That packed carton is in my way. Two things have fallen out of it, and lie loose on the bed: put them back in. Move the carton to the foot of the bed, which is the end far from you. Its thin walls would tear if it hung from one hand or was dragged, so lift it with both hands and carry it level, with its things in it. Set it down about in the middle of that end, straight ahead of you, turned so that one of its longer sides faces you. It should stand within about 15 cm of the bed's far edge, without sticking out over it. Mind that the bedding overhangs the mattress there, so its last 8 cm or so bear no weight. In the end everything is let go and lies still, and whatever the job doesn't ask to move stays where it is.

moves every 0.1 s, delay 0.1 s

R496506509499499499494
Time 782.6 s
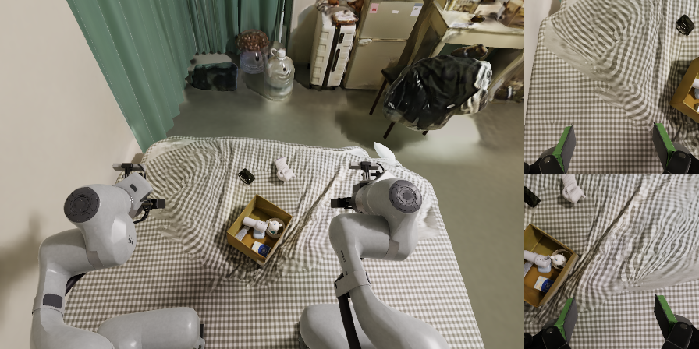C556 R571705360499590545600500503087e560656213 L411702357498588548600500504088e435656208

R491512517498499499494
R485519529497498498495
R481525537496497497500
R479527541496498497500
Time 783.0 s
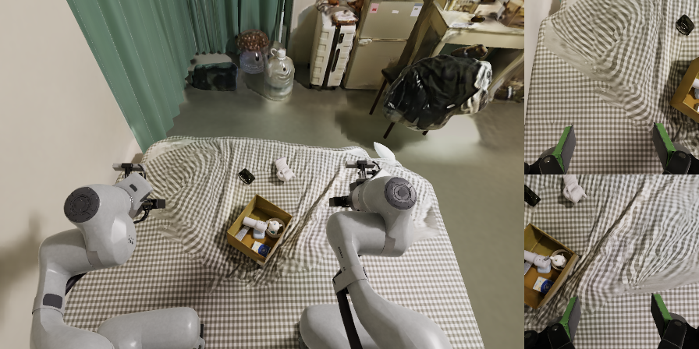C556 R569708364499590543600498506082e561652217 L411702357498588548600500504088e435656208

R479528543495498497500
R479525545495498497500
R479522545495498498500
R479522547495499498500
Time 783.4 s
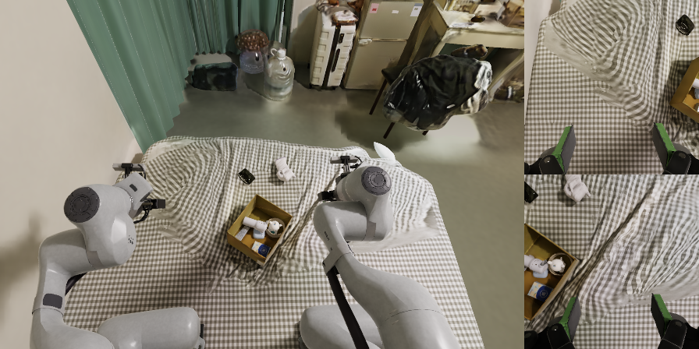C556 R563717375501592539599495509082e562642231 L411702357498588548600500504088e435656208

R479522547495499498500
R479523547495499498500
R478523547495498498500
R478523548496498497500
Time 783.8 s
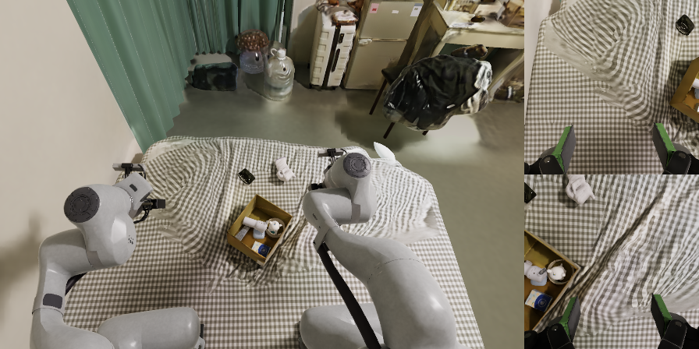C556 R558725386502594535599494512082e561634248 L411702357498588548600500504088e435656208

R478523547496498497500
R478524547496498497500
R479524547496498497500
R480524548496498497500
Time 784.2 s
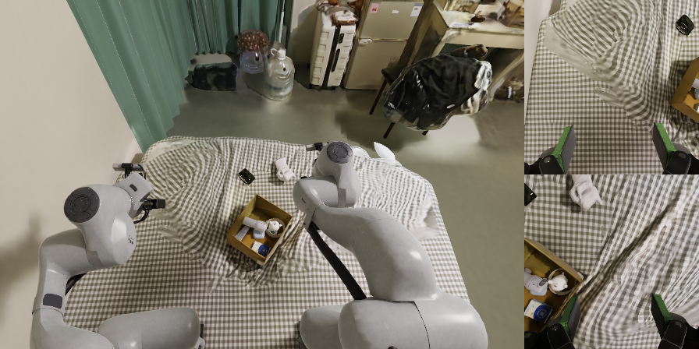C556 R552732397502595531598492516082e559631266 L411702357498588548600500504088e435656208

R480524548496498497500
R480525549496498497500
R480525548497498497500
R479525549497498497500
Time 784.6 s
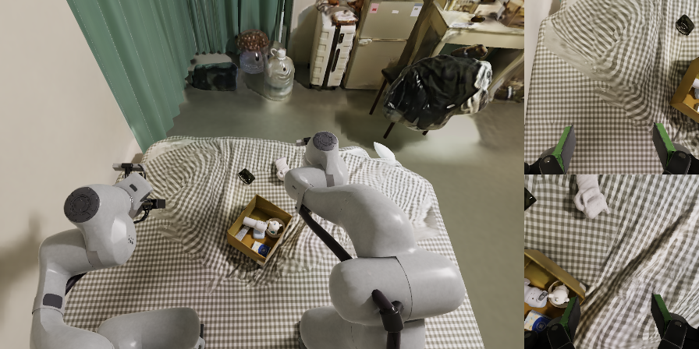C556 R546740408504596526598491519082e557631283 L411702357498588548600500504088e435656208

R479525548497498497500
R479525548497498497500
R479525548496498497500
R479525547496498497500
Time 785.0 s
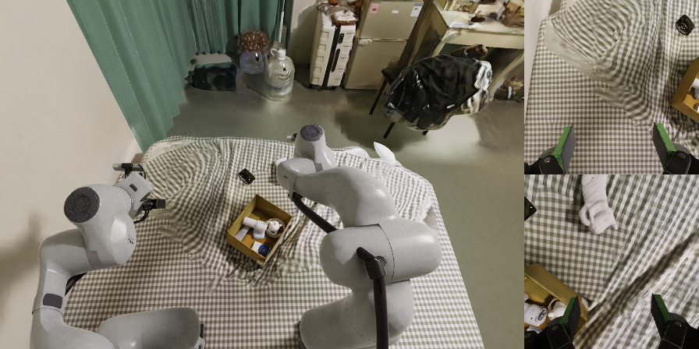C556 R541747418505597524597490522082e555634297 L411702357498588548600500504088e435656208

R480525546495498497500
R480525545495498496500
R480525545495498496500
R480524545495498496500
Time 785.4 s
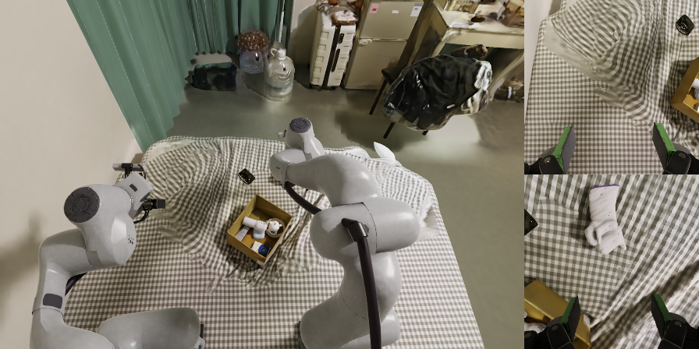C556 R535755431506598519596489527082e552641313 L411702357498588548600500504088e435656208

R480525544495498497500
R481526544495498497500
R483525541496498497500
R488519533497498497500
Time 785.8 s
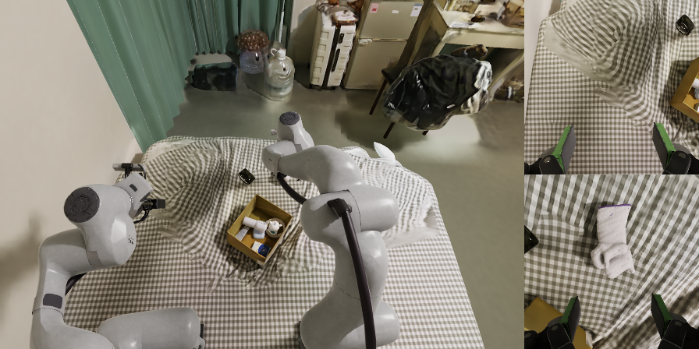C556 R529763441507599515595489529082e550650325 L411702357498588548600500504088e435656208

R491519527498499498500
R494517521
R496515517498499498500
R497513514
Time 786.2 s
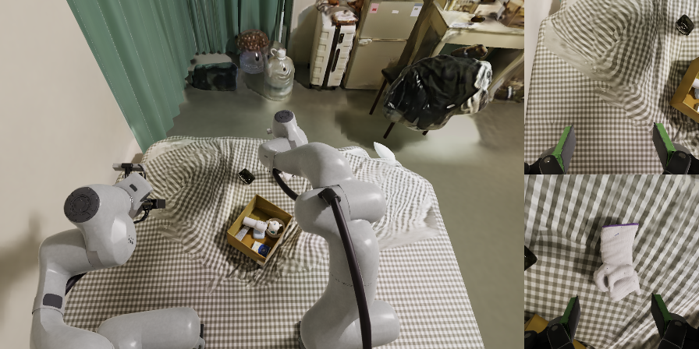C556 R527769447507599514595489530082e548657332 L411702357498588548600500504088e435656208

R497510512
R497508511
R498507509
R498506508
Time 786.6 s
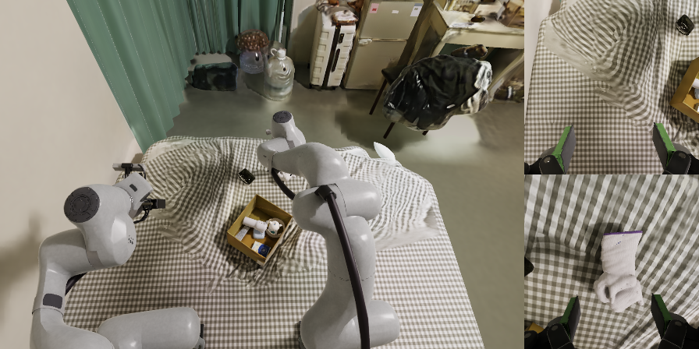C556 R526773449508599513595489530082e547660335 L411702357498588548600500504088e435656208

R499506508
R499506508
R499503507
R500501506
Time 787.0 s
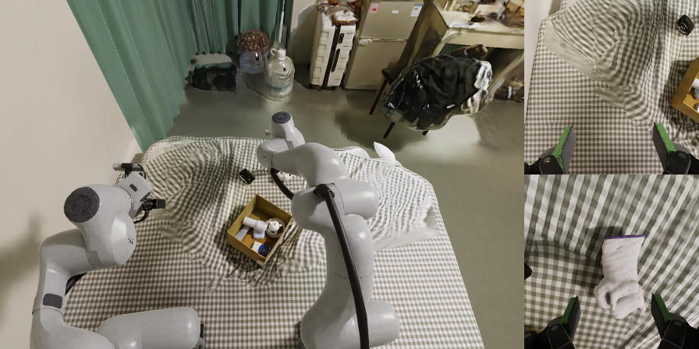C556 R526776451508599513595489531082e547662336 L411702357498588548600500504088e435656208

R500499505
R500498504
R500498504
R500499503
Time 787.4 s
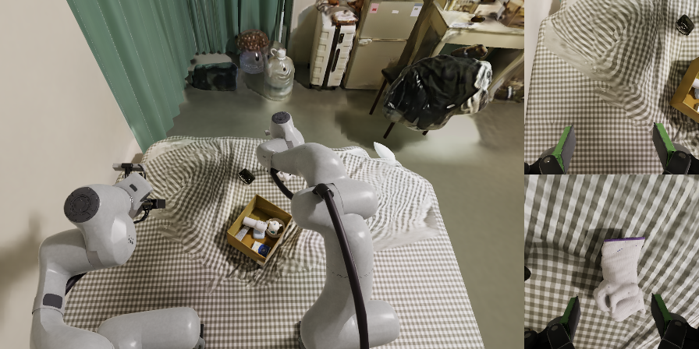C556 R526775451508599513594488531082e547663337 L411702357498588548600500504088e435656208

R500500502
hold
hold
hold
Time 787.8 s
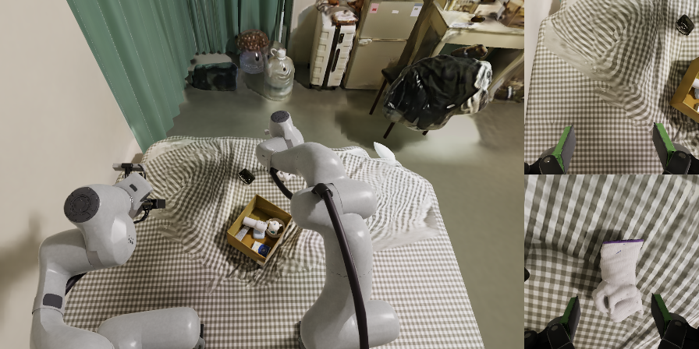C556 R526775452509599512594487532082e546664338 L411702357498588548600500504088e435656208

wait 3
R501511501
R503522502
R503522503
R504526506
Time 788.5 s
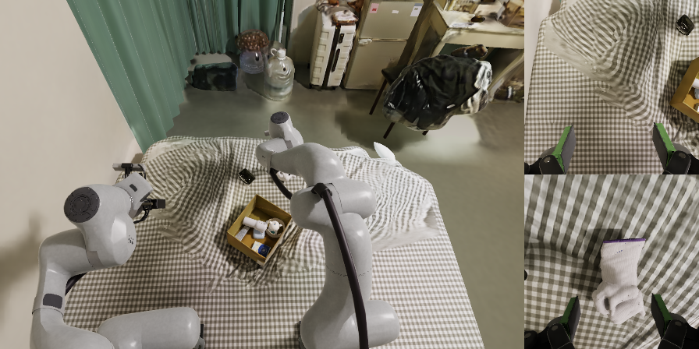C556 R526779451510599511594487532082e546665339 L411702357498588548600500504088e435656208

R505524509
R506523510
R506520510
R506517509
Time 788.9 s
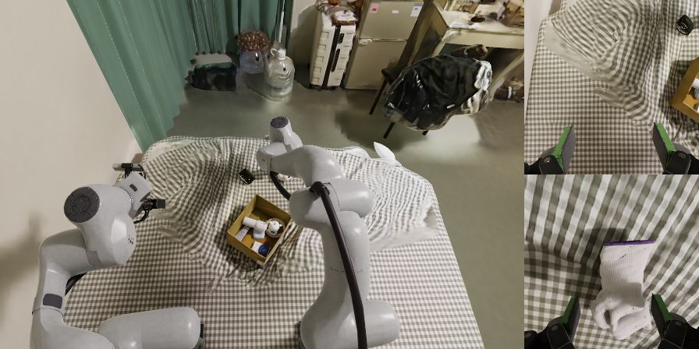C556 R527786451510599510594488532082e546669341 L411702357498588548600500504088e435656208

R505513509
R505511508
R505510508
R505510508
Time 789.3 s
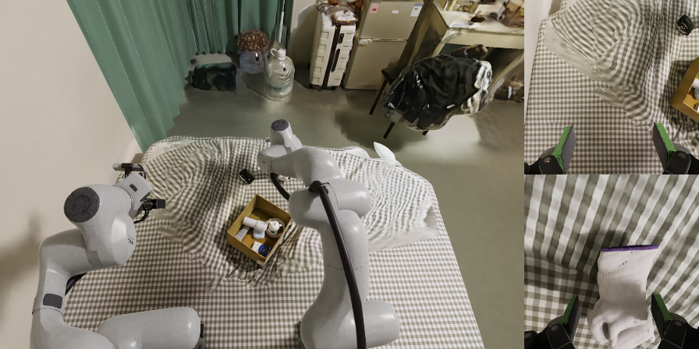C556 R527790452509599510594488531082e546671342 L411702357498588548600500504088e435656208

R506510508
R505508508
R505505507
R504503507
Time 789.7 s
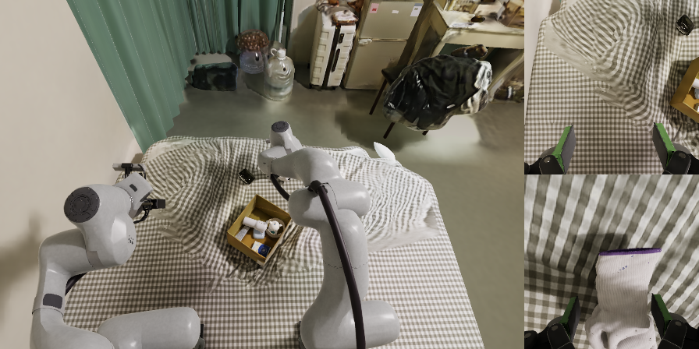C556 R527792452509599510594488531082e546673343 L411702357498588548600500504088e435656208

R504501507
R504501506
R504501506
R504501504
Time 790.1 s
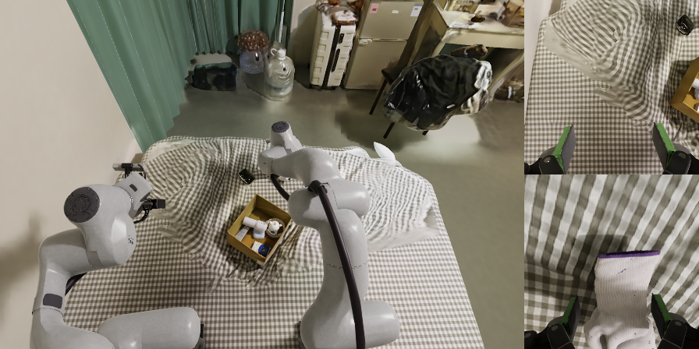C556 R528792453509599511594488531082e546673343 L411702357498588548600500504088e435656208

R503501502
hold
hold
hold
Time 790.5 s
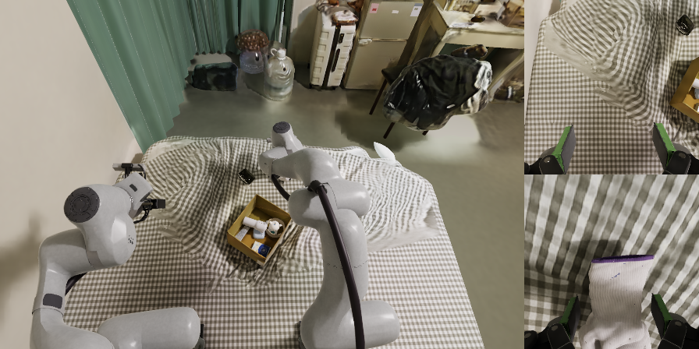C556 R528792454509599512594487531082e546673344 L411702357498588548600500504088e435656208

hold
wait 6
R500500498499499500460
R500500498499499500460
R500499499500500500460
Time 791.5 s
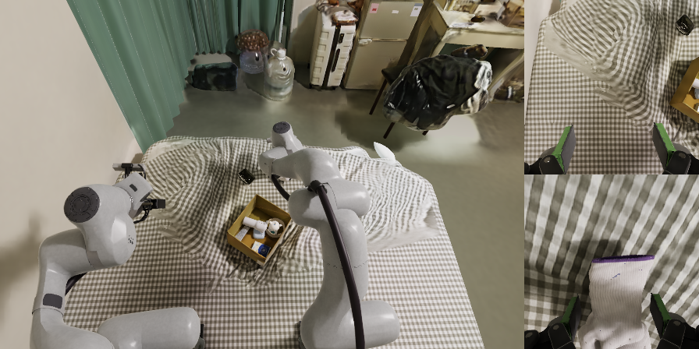C556 R528792454509599512594487531071e546673344 L411702357498588548600500504088e435656208

R500499499500500500460
R500499499500500500460
R500499499500500500460
R500499499500500500460
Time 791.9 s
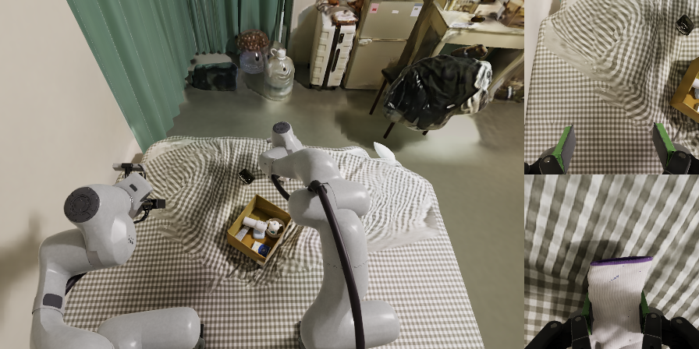C556 R528792454509599512594487532049e546673344 L411702357498588548600500504088e435656208

R500499499500500500460
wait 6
R499486498
R498474497
R494456487498497501490
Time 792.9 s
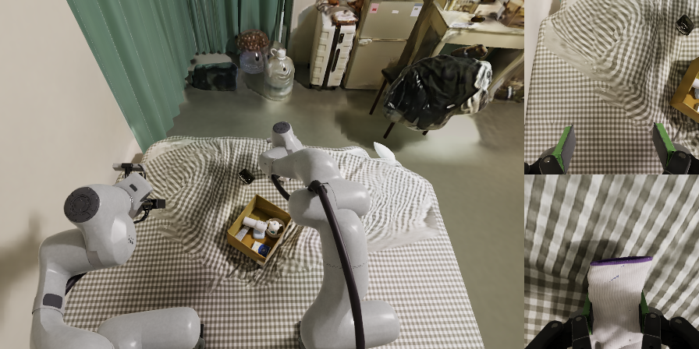C556 R528791454509599513594487532048e547671342 L411702357498588548600500504088e435656208

R490442475496494501490
R486448461493492502490
R483459451492491503490
R483473446492491504490
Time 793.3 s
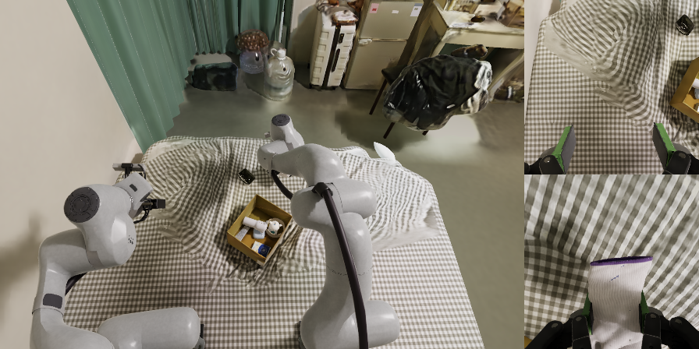C556 R525776449509599512591487539048e547663336 L411702357498588548600500504088e435656208

R488486457493493504490
R489493457493493505490
R487496457493493505490
R484497453493492506490
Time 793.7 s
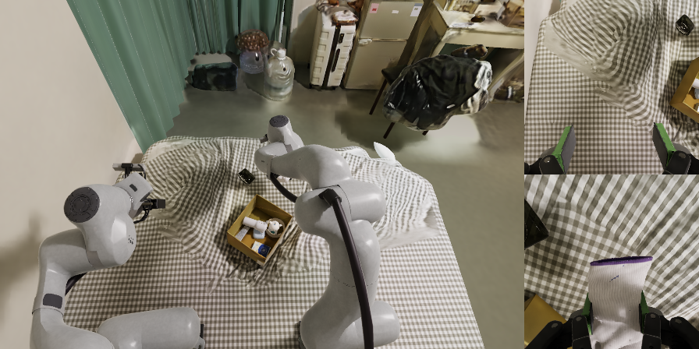C556 R522773436506600507588491547048e548654329 L411702357498588548600500504088e435656208

R486496463495494505490
R486494462496494506490
R485493461496493506490
R483494456496492507490
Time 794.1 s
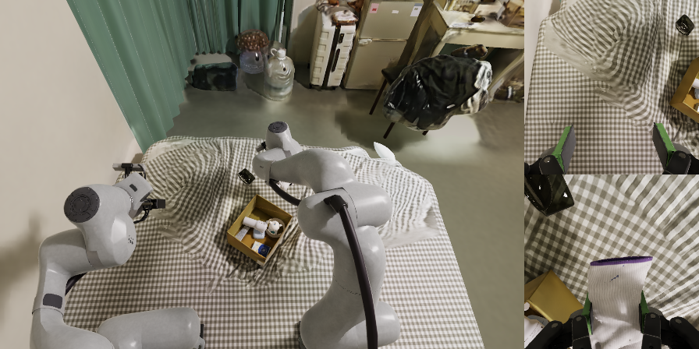C556 R519773426504600502584495554048e549650325 L411702357498588548600500504088e435656208

R486494465497494506490
R485493464497494506490
R485493463497493506490
R482493459496492507490
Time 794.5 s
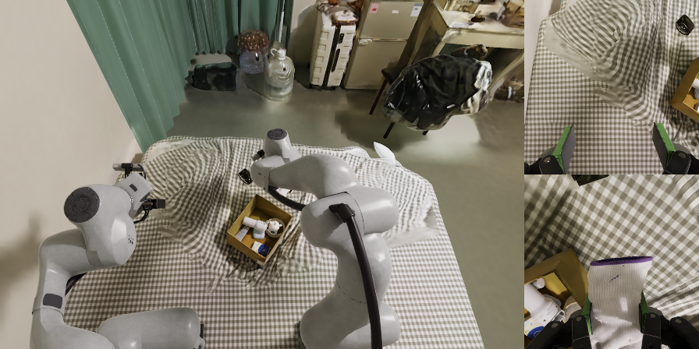C556 R515773412501600498579501561048e549645319 L411702357498588548600500504088e435656208

R486493468497494506490
R485492467498494506490
R485492465498493507490
R482492460497492507490
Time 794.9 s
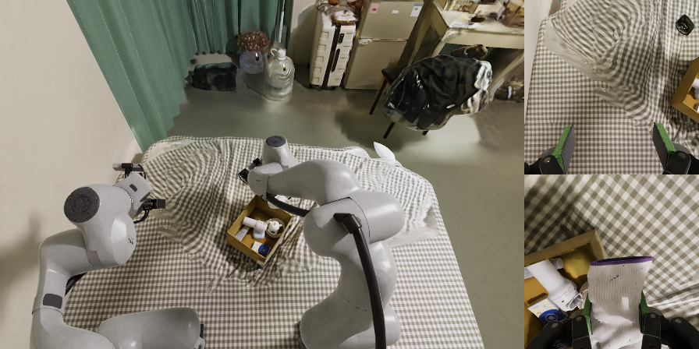C556 R511773401497600494574506567048e550641313 L411702357498588548600500504088e435656208

R486492468498494506490
R485491468498494506490
R484491466498494507490
R482491461497492507490
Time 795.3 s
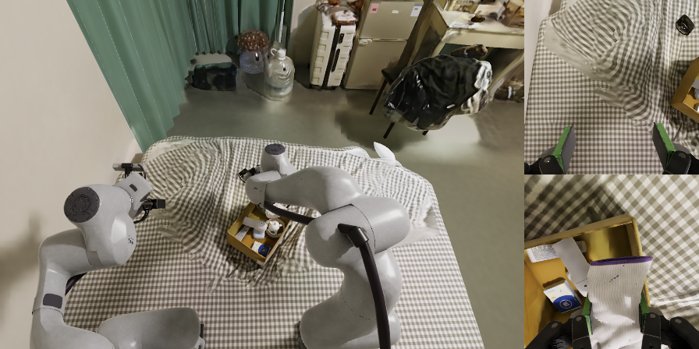C556 R507772389494599490568511573048e550638307 L411702357498588548600500504088e435656208

R485491471499494506490
R484493470499494506490
R483495468499494507490
R480497462498492508490
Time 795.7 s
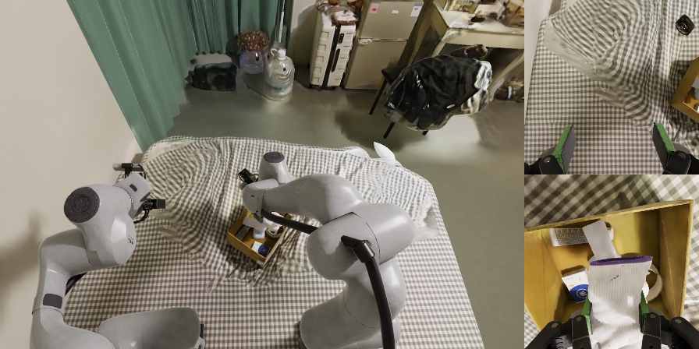C556 R504773378491599487561516578048e549636302 L411702357498588548600500504088e435656208

R483496472499494506490
R483504474499494506490
R482511476499494507490
R480517475499493507490
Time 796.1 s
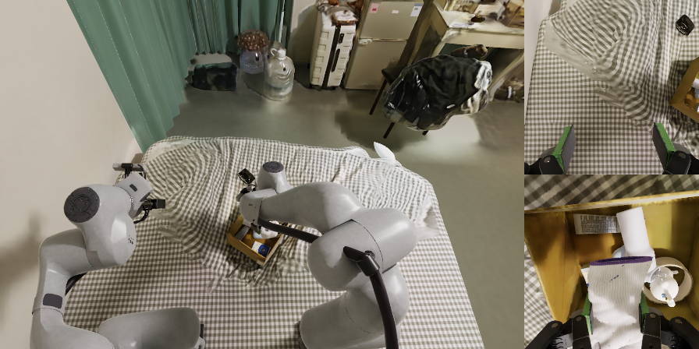C556 R501776368489598483554520582048e549635298 L411702357498588548600500504088e435656208

R482515481499495506490
R482517490499497505490
R482518498500499505490
R482520503500500504490
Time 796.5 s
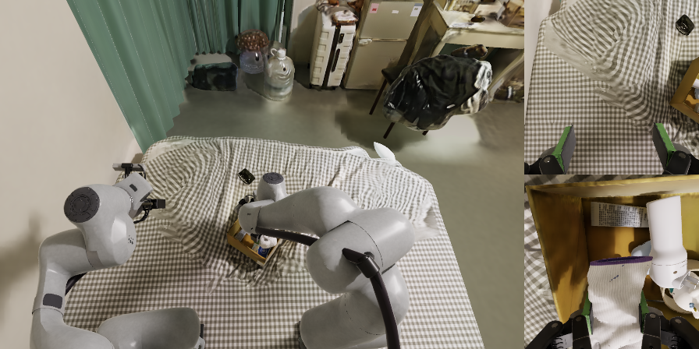C556 R500781361488598483549521584048e548635298 L411702357498588548600500504088e435656208

R482521503499501504490
R482521503498501504490
R484518503498501503490
R485516503498501503490
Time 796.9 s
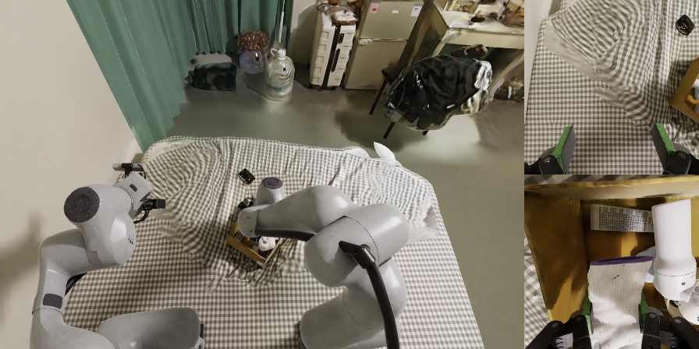C556 R498786361487598483549521585047e547636302 L411702357498588548600500504088e435656208

R486514504498501503490
R486513504498501503490
R486514504499501503490
R487511504
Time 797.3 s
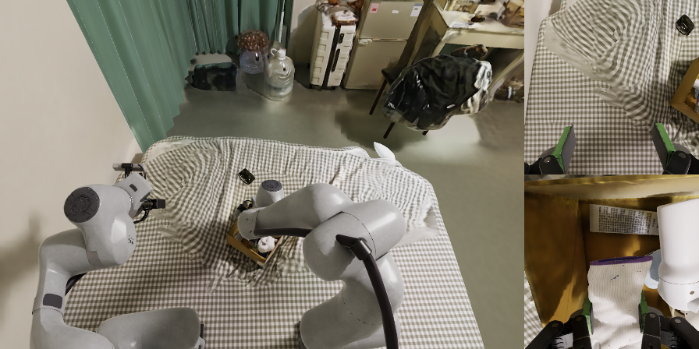C556 R498788360486598483549522584047e547637304 L411702357498588548600500504088e435656208

R487509504
R488506505
R488504505
R488504505
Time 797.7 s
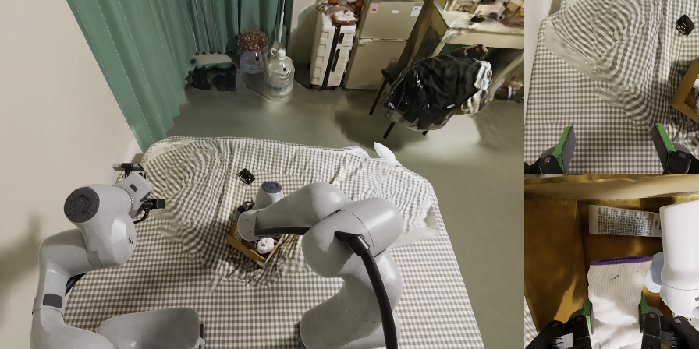C556 R497790360486598483549522584047e546638306 L411702357498588548600500504088e435656208

R488504505
R489503505
R489502506
R491500506
R494499505
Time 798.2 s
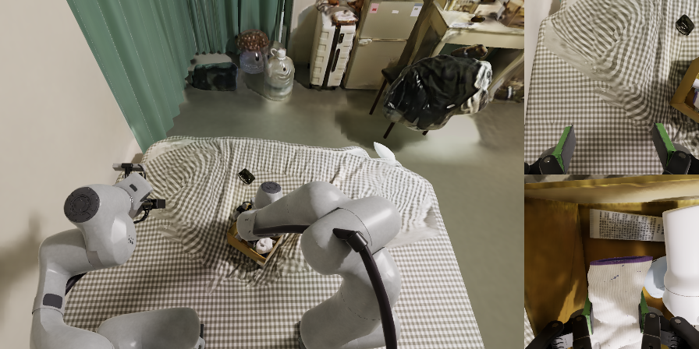C556 R496791360485597483549523584047e546639307 L411702357498588548600500504088e435656208

R497499503
hold
R501498499
R501498498
